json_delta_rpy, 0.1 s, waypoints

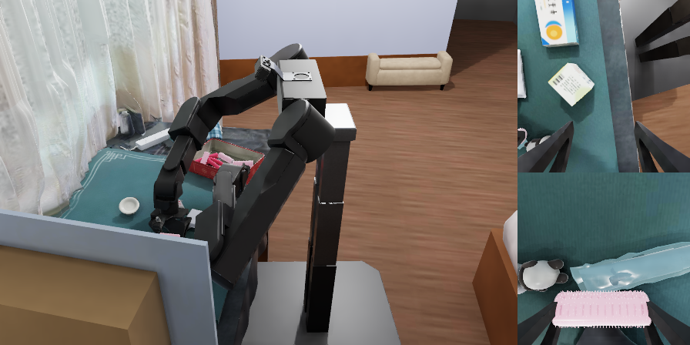R 494 99 20, 0 25 -97, 98 -21 -6, 71. L 283 90 117, -8 -25 -96, -95 31 -1, 61. Base. Camera 236 1223 1035, -1 -83 -56, -100 1 0

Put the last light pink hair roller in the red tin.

{"right": {"position": {"x": -12.8, "y": 0.8, "z": 10.9}, "rotation": {"roll": 0.4, "pitch": 0.0, "yaw": 0.4}, "grip": 0.30}, "left": {"position": {"x": 0.2, "y": -0.3, "z": -0.1}, "grip": 0.62}}
